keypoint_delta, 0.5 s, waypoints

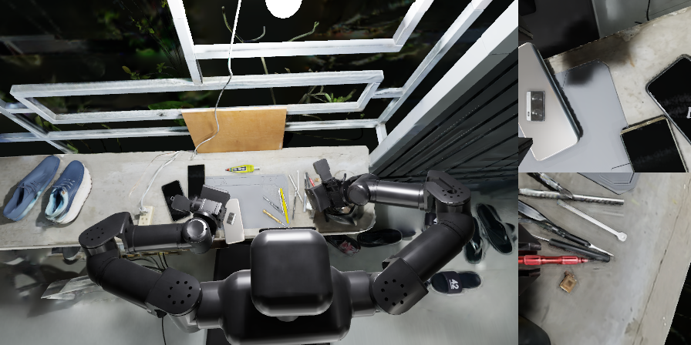R 242 1189 319, -14 94 32, 92 0 40, 16. L -161 1106 182, -1 100 0, 28 0 96, 89. Camera 1216, 0 95 32, 100 0 0

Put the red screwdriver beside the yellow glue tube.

R501516499504501501496500498 L500500500501500504499500496
